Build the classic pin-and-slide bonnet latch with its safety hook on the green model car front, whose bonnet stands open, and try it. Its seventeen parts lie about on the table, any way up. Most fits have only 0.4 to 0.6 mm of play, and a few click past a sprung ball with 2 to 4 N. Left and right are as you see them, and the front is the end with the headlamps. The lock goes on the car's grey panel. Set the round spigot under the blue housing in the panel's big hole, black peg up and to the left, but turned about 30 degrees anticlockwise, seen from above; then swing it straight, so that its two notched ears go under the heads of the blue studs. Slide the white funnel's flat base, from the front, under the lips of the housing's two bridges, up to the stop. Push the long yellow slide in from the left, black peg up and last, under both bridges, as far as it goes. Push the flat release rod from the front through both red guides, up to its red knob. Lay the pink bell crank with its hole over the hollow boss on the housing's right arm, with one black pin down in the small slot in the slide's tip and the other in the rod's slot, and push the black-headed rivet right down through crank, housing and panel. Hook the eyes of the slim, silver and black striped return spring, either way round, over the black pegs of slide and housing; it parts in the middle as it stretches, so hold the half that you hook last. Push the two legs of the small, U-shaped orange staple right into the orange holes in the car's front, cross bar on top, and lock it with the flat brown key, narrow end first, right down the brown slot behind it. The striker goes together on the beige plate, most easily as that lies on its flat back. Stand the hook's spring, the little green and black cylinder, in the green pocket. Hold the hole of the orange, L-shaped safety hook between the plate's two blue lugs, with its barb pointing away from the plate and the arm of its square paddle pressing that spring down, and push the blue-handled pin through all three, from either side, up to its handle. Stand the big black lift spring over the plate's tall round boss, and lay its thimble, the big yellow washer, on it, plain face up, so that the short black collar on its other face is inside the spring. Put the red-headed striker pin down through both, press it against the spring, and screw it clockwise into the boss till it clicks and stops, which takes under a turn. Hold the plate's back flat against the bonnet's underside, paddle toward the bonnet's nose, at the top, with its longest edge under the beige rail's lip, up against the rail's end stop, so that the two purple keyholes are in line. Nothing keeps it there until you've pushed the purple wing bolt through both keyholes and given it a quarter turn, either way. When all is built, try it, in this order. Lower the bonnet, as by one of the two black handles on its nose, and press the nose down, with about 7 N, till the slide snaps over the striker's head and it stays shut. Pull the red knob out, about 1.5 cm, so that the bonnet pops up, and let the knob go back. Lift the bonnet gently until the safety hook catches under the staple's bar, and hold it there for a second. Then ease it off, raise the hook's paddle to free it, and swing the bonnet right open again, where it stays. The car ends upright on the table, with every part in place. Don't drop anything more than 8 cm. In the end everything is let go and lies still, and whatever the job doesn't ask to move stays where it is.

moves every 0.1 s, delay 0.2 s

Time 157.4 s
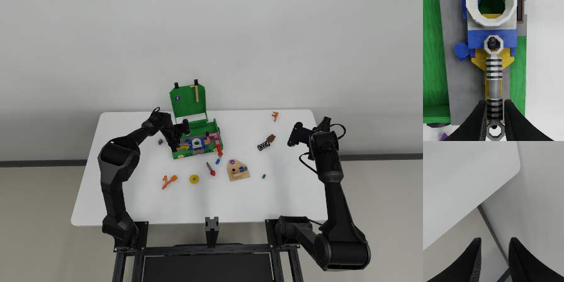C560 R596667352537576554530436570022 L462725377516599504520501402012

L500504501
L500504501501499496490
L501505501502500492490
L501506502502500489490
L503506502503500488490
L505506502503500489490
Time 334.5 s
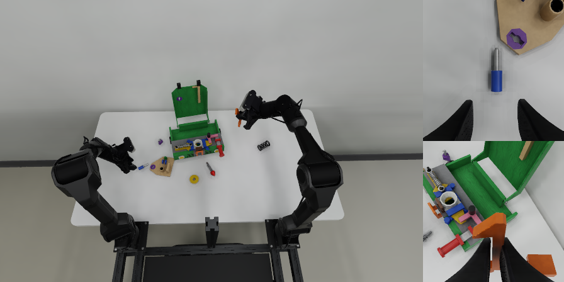C560 R528679386439570537542489590007 L412731355534594510551491414035

L504508500500498499500
L507516500500497499500
L508520501500496500500
L508518502500497500500
L507515502501497500500
L506512502
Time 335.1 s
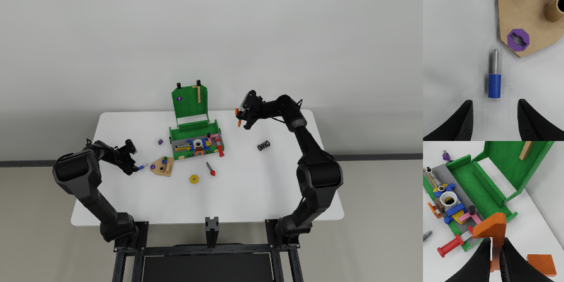C560 R528679386439570537542489590007 L414736355534593510554489417035

L504510502
L504508503
L503508503
L504508502
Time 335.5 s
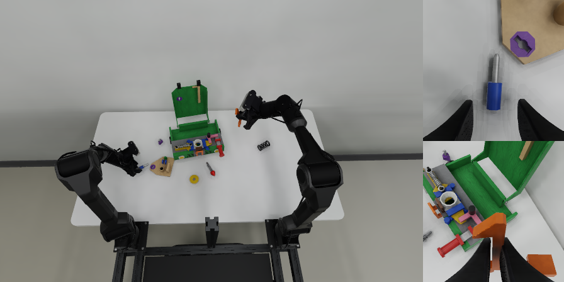C560 R528679386439570537542489590007 L416740355534593512556490418035

L504508502
L503505501
L502503501
hold
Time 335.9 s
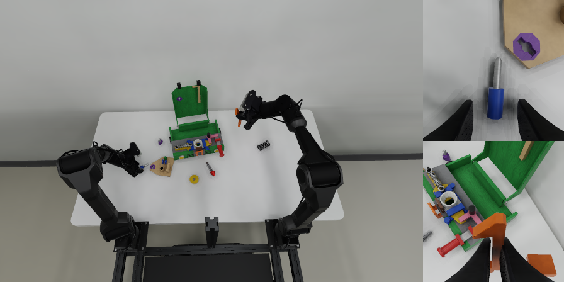C560 R528679386439570537542489590007 L416742356534593512556490418035

hold
L501500500500501501464
L501500500500501501464
L501500500500501501480
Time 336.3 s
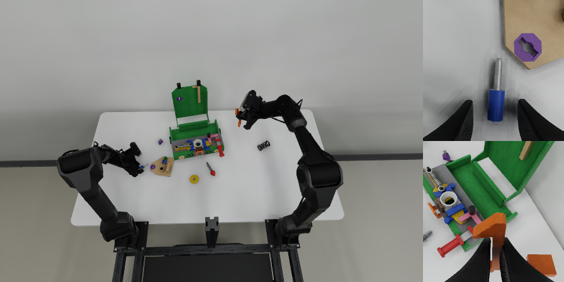C560 R528679386439570537542489590007 L417743356534593512556490418028

L500500500500501500489
L500500500500501500489
L500500500500501501489
hold
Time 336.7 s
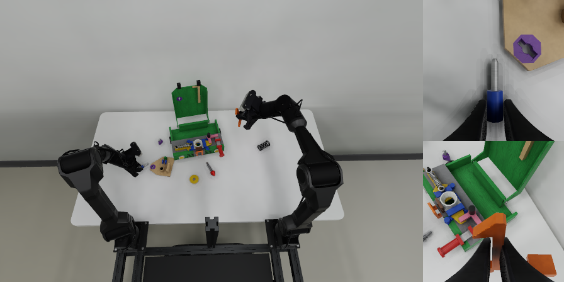C560 R528679386439570537542489590007 L417743356534593512556490418012

hold
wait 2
L500500500500500500514
L500500500500500500509
L500500500500499500505
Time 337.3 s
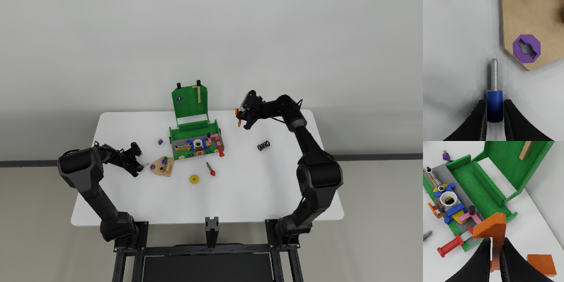C560 R528679386439570537542489590007 L417743356534593512555491417013

hold
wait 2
L498495499
L496490499
L494483498
